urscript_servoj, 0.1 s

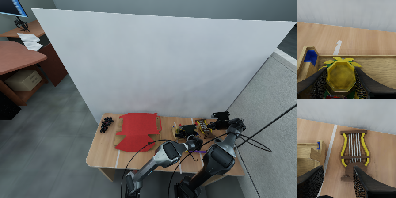R joints -42 105 -90 27 63 -62, 383 -369 173, 51 12 -85, 21 -98 -1, 44. L joints -63 130 -92 60 59 -107, 386 -176 59, 75 19 -63, 23 -97 -2, 40. Camera -120 79 924, 69 3 -72, 8 -100 3
servoj([-0.7352, 1.8392, -1.5718, 0.4781, 1.0951, -1.0755]) # right
rq_move(142) # right
servoj([-1.0928, 2.2672, -1.6083, 1.0530, 1.0290, -1.8657]) # left
rq_move(153) # left

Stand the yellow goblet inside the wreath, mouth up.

rq_move(139) # right
servoj([-1.0840, 2.2808, -1.6015, 1.0629, 1.0042, -1.8835]) # left
rq_move(186) # left
